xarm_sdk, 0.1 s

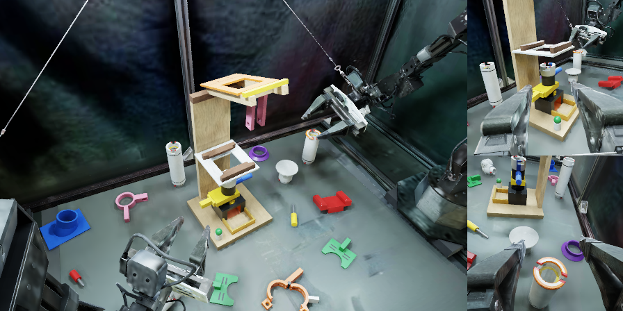R 289 -280 134, 2 97 -24, 98 3 20, 60. L 111 108 150, 67 -72 17, -73 -68 0, 45. Camera -225 189 633, 67 -32 -67, -42 -91 1
right.set_servo_cartesian([288.7, -280.2, 133.8, 139.0, -71.8, 131.3])
right.set_gripper_position(741)
left.set_servo_cartesian([111.1, 107.7, 150.4, 0.7, -80.4, 132.0])
left.set_gripper_position(557)

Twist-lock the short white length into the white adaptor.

right.set_servo_cartesian([290.8, -296.8, 132.4, 141.6, -75.0, 129.1])
right.set_gripper_position(753)
left.set_servo_cartesian([111.2, 107.6, 150.4, 0.6, -80.4, 132.1])
left.set_gripper_position(555)
